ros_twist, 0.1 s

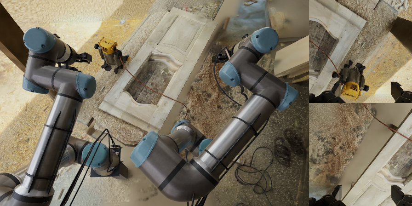R 375 -345 427, 48 -1 -88, 0 100 -1, 88. L 384 339 429, 47 1 -88, -5 100 -2, 88. Camera -176 13 1084, 46 -3 -89, -3 -100 1

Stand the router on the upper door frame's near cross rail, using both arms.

right_twist: {linear: {x: 0.000, y: 0.000, z: 0.000}, angular: {x: 0.00, y: 0.00, z: 0.00}}
right_gripper: {position: 0.088}
left_twist: {linear: {x: 0.217, y: -0.023, z: 0.022}, angular: {x: -0.17, y: 0.28, z: 0.49}}
left_gripper: {position: 0.088}
